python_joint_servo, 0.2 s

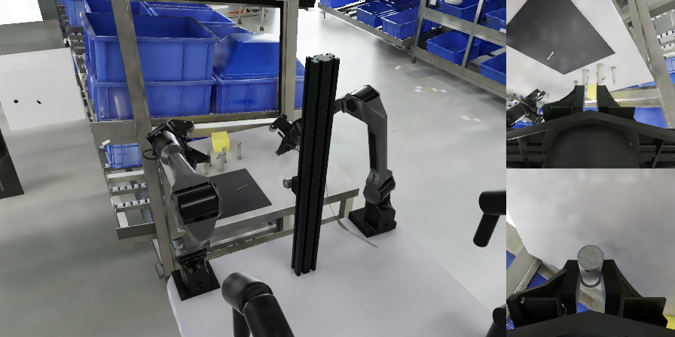R joints 25 103 -54 -78 24 69, 424 -201 38, 70 -13 -70, -25 88 -41, 19. L joints 3 52 -49 -26 60 46, 228 232 179, 52 -38 -76, 58 81 0, 15. Camera -811 448 870, 77 -31 -56, -38 -93 0
right.servo_j([0.435, 1.789, -0.938, -1.369, 0.420, 1.211])
right.gripper.move(0.019)
left.servo_j([0.049, 0.914, -0.858, -0.449, 1.055, 0.796])
left.gripper.move(0.015)

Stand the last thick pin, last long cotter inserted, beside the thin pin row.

right.servo_j([0.466, 1.771, -0.990, -1.274, 0.488, 0.753])
right.gripper.move(0.000)
left.gripper.move(0.016)
